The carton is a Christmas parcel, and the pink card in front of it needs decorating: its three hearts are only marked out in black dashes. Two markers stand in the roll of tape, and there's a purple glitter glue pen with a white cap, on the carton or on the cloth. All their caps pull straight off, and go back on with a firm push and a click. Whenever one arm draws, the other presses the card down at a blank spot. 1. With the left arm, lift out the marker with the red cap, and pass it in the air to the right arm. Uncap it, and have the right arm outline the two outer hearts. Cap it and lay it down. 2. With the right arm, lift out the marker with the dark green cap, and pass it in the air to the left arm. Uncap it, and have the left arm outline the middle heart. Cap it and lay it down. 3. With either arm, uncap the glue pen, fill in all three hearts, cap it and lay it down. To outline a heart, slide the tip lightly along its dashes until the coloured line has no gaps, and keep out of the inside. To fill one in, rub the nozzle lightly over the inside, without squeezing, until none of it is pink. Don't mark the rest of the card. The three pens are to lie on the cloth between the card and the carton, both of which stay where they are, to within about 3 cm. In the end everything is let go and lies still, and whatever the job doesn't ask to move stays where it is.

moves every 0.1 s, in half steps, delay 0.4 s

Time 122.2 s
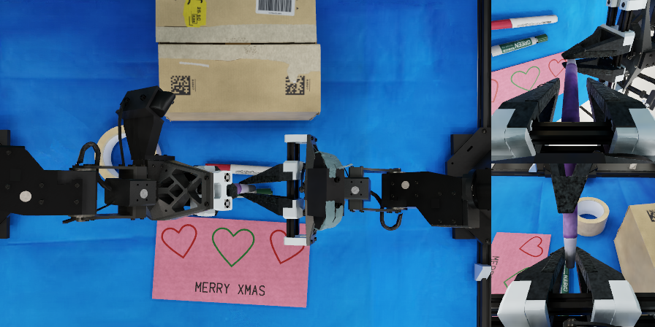C588 R501676247405533501501499600010 L497666245566575500575434501028

L500502497500500500492
L501502498500500500493
L498502499500500500494
L500500497500500500495
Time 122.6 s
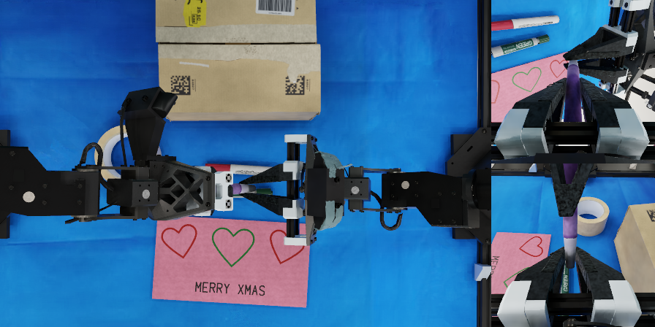C588 R502676247405533501501499600010 L497667245565576500576435500013

L500500497500500500495
L500500500500500500504
hold
hold
hold
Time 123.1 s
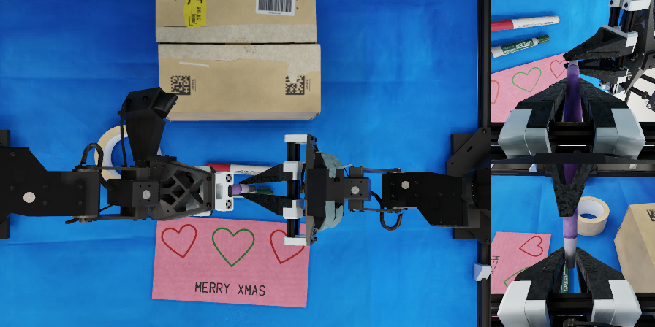C588 R502676247406533501501499600010 L497667245566576500576434500010

hold
L496498499
L493494499
L487486500
L480480499
L472468500
L464460499
L459456499
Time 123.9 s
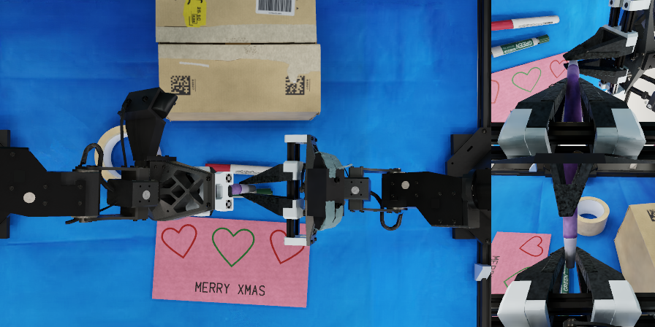C588 R502676247405533501501499600010 L497667245565576500576435500010

L456454500
L457456501
R498500499 L457462501
R490492494499502504490 L467474501
